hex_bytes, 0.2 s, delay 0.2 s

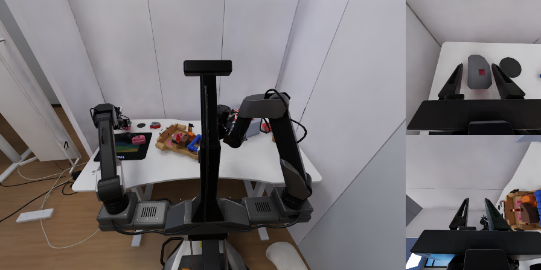R 21 390 710, -22 0 98, -1 100 0, 34. L -521 634 966, -7 50 86, 100 0 9, 61. Camera 673, 0 61 80, 100 0 0

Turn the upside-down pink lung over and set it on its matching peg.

8008008008008008009FC7DA802805800800800546
